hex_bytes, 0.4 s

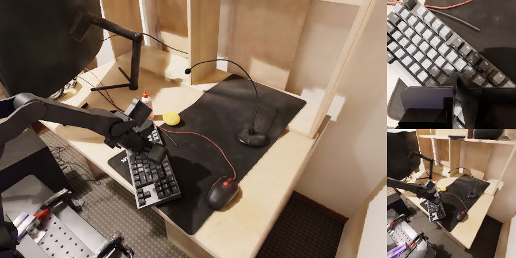R -157 593 554, 23 88 42, 88 0 -47, 0. Camera 638, 0 66 75, 100 0 0

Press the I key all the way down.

84D8267238057F37FBFFF
